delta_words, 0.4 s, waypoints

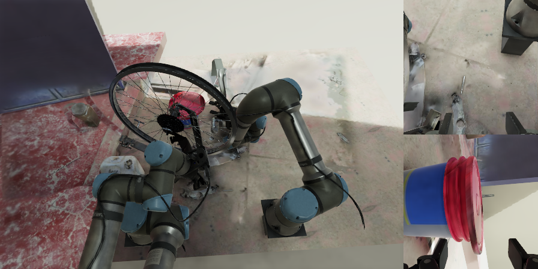R 30 1061 829, -88 15 44, -9 -99 14, 70. L -4 859 331, 46 88 10, 22 0 -97, 60. Camera 1245, -2 85 52, 100 2 0

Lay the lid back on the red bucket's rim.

R right 14 up 3 near 6 tipnear 3 cw 1 tipleft 1 open 1 L right 0 open 1
